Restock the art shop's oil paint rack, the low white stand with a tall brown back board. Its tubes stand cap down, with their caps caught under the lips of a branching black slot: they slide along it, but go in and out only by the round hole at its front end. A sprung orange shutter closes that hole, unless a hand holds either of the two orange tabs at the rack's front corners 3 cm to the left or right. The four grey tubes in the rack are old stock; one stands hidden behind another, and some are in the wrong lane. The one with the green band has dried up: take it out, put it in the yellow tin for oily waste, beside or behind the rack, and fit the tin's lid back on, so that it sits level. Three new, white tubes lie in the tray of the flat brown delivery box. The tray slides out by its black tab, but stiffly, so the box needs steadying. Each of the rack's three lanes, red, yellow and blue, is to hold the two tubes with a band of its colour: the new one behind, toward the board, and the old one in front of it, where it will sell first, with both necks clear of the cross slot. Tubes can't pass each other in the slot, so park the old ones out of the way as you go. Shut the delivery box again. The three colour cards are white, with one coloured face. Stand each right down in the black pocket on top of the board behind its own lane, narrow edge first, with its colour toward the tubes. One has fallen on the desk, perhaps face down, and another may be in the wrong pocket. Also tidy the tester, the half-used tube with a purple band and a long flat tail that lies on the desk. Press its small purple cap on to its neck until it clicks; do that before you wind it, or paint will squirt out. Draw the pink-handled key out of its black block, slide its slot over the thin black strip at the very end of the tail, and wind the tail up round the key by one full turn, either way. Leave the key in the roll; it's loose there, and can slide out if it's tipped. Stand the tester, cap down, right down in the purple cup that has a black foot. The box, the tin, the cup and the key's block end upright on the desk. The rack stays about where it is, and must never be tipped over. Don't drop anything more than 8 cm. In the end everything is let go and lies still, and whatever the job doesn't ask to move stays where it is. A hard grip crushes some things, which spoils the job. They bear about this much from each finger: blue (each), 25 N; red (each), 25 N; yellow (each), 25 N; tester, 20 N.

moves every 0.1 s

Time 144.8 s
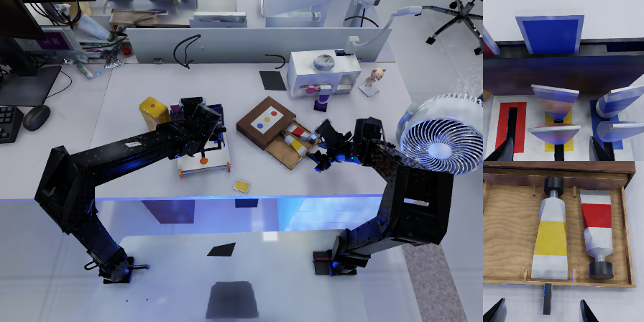C561 R563693365450572547568500573049 L472680376490570571599500514050

L502509507
L502507508
L502508507
L502508507
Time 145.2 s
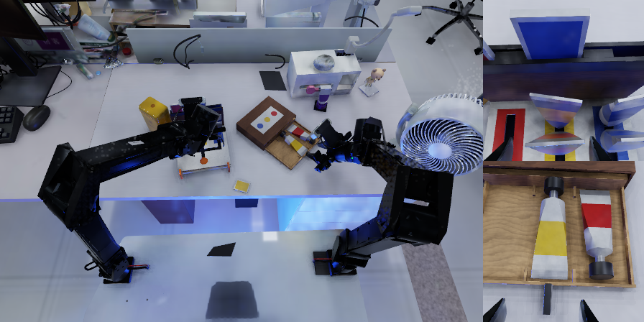C561 R563693365450572547568500573049 L471682378490569572599500514050

L503508507
L503507506
L503505504
L504503503
